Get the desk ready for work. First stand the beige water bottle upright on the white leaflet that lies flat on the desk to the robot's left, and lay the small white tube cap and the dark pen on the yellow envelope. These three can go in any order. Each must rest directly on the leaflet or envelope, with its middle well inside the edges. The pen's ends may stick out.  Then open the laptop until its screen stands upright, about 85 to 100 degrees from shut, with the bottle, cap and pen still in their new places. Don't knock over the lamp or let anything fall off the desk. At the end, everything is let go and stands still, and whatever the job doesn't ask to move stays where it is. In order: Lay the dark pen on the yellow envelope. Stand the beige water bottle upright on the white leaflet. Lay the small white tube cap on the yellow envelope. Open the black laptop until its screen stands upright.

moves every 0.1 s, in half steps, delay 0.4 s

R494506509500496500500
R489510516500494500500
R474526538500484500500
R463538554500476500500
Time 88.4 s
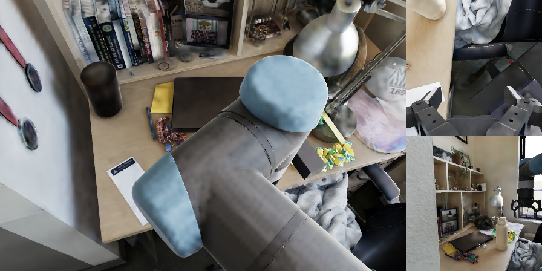C558 R518621291498600500542501409085

R446558579500464500500
R437566592498460500500
R430574601498456502460
R427574602498454502460
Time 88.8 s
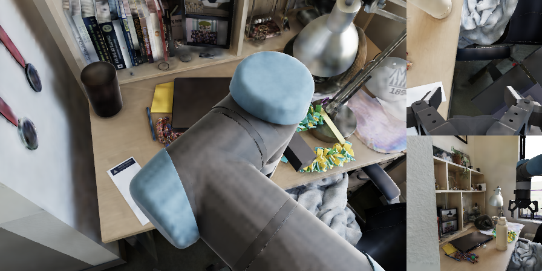C558 R514624297499600501550501413085

R427574604500452500460
R429574604500452500460
R429574604500454500471
R429572604498454500481
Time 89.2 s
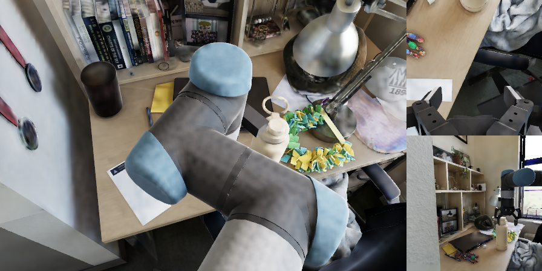C558 R504634313499600500568501427076

R429572606498454500495
R429572606498454500500
R429572604500454500500
R429572604500454500500
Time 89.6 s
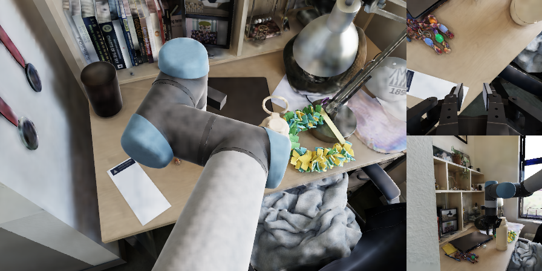C558 R489649335499600500589501454024

R431574605500454500500
R429574604498454500500
R429572602500454500500
R430572601500454500500
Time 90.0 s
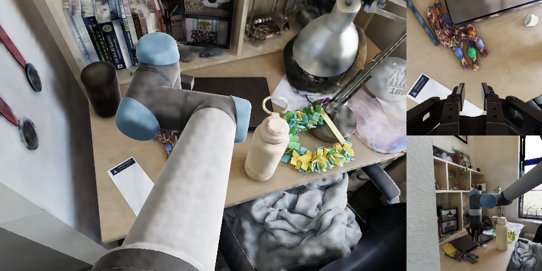C558 R477662355499600500598501482024

R441564586500460500500
R449554572498466498500
R467536547498478498500
R478528530498486500500
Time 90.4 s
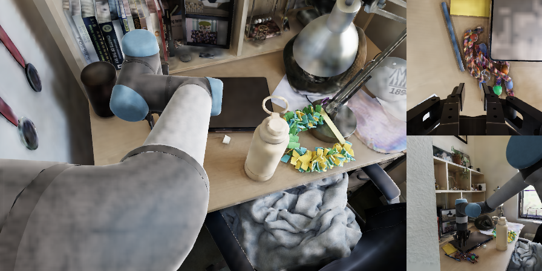C558 R466673372499600500600501507024

R490516510
R493510503
R497504495
R497504495
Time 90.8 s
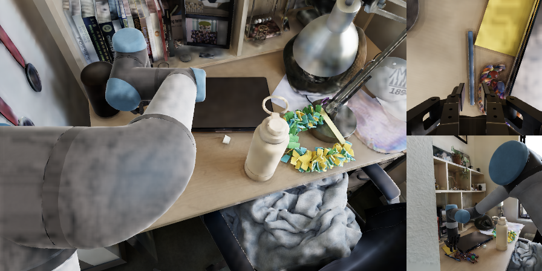C558 R457681385500600500596500527024

R499506496
R499506496
R499504496
R498504498
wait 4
R498504508
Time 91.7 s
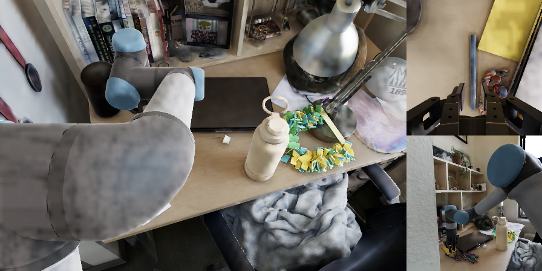C558 R457682386500600499596500528024

R497506516
R494516533
R489522545
R490534539
R495540524500502500500
R498536510
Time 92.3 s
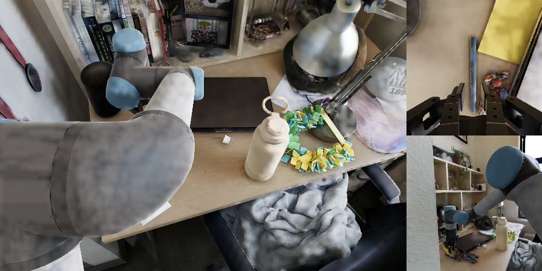C558 R456684388500600499596500528024

R499528506
R499518504
R502518502
R502510502
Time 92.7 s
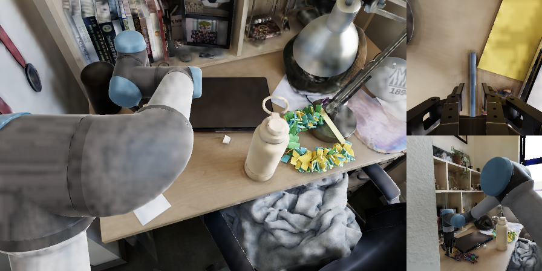C558 R455690393500600499596501528024

R500506502
R500500502
R502500502
hold
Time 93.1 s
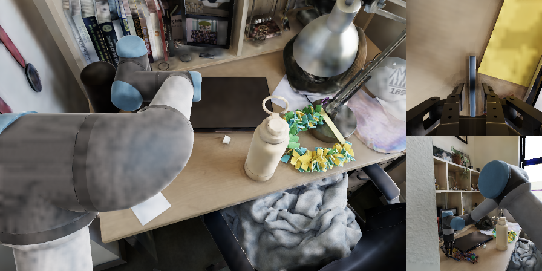C558 R455694393500600499596500527024

hold
R502498502502500500476
R502498502502500500476
R502498500500500500477
R502498500500500500492
R502488500500500500492
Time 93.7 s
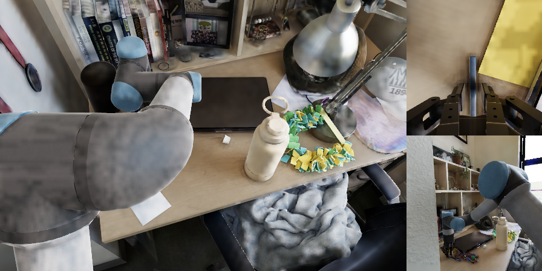C558 R455694393500600499596500527023

R502478500502500500492
R504458511500504500492
R506444523500506500492
R513454558500514500492
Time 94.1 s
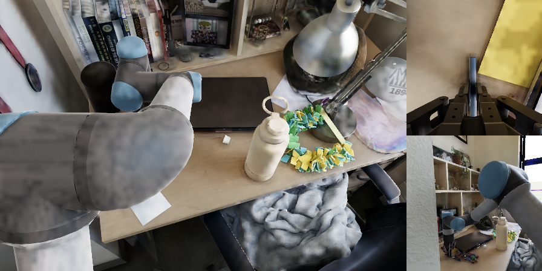C558 R455694393500600499596500528009

R521472581500520500492
R528488609500528500492
R529492616498530500492
R525502601500526500492
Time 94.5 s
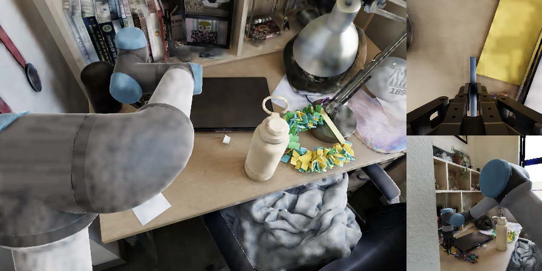C558 R456686397500600499597501524009

R519510579500520500492
R512520543500510500492
R506526522
R504520503
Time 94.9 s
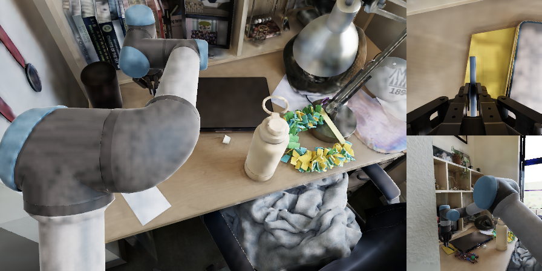C558 R460684418500600499600501507009

R502510502
hold
hold
hold
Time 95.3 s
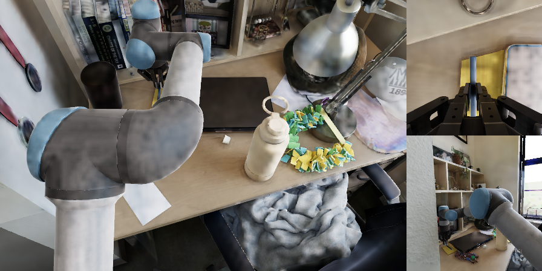C558 R462688423499600499600501502009

R500508498
R500514498
R500520498
R501524496
R501524496
R501520496
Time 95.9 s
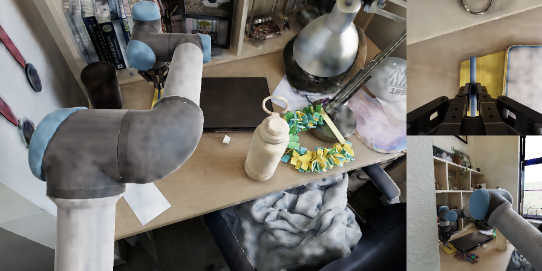C558 R462688424499600499600501502009

R500512498498500500514
R500506498498500500514
R500504498498500500514
R500504498
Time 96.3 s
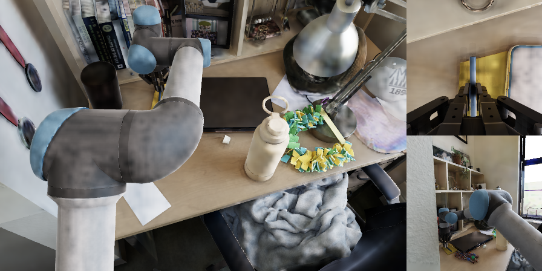C558 R462692423499600499600501502009

hold
hold
hold
hold
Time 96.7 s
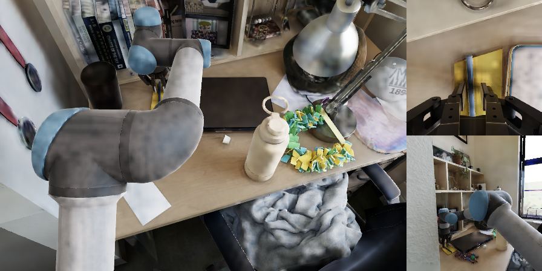C558 R462692423500600499600500502022

hold
hold
hold
hold
hold
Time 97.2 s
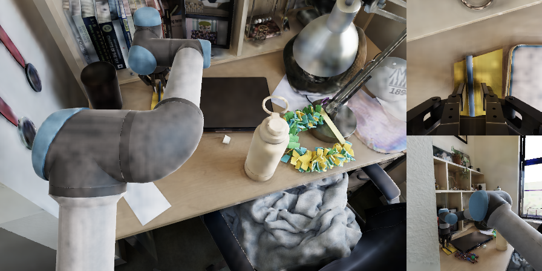C558 R462692423500600499600500502022

R500488500
R500476500
R503442496
R507412495
R532386474504502501500
R553380455506504499500
R576382433508506500540
R583390426508506500540
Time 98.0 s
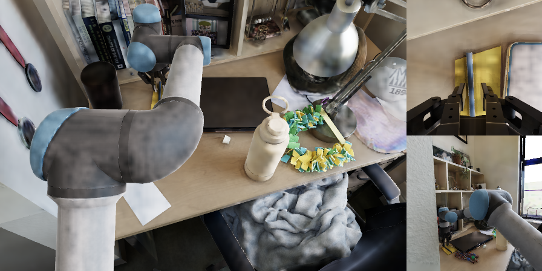C558 R462686422500600497600500502022

R589398417508506500540
R589398417506506499540
R590400415506506499537
R590400415506506499524
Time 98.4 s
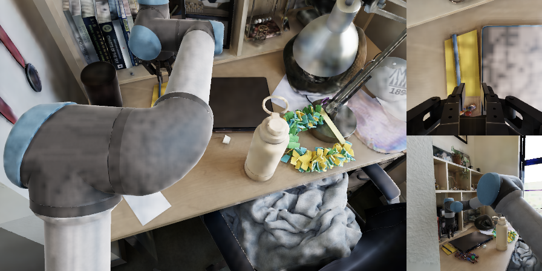C558 R474667411500600500600500499036

R590406413508504500512
R592410412508504500500
R597422407508506500500
R600430403506506499500
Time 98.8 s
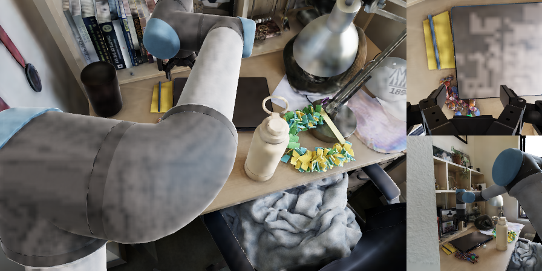C558 R491650395500600503600500495085

R603446400506506499500
R605454398506506499500
R606462396506506499500
R606462396506506499500
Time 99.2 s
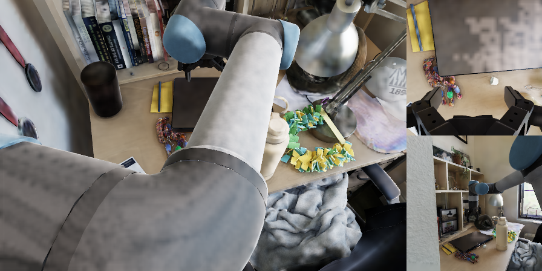C558 R509637379501600507600500491085

R601464401506504499500
R595466406506504499500
R575476427506504501500
R558486442
